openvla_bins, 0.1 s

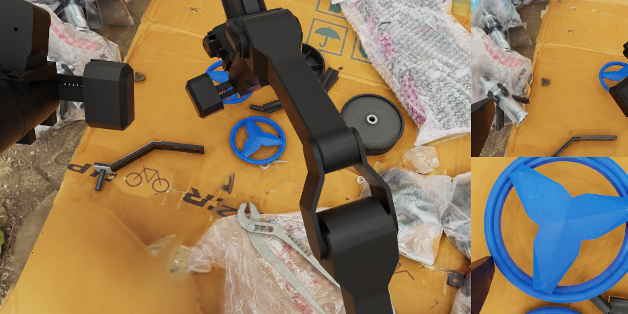R 3 -118 774, -17 12 98, 88 -43 21, 83. L -185 -97 486, 9 -45 89, 99 12 -4, 86. Camera 700, 0 -42 -91

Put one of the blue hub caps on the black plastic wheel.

130 127 125 128 128 128 232 128 128 128 128 128 128 255
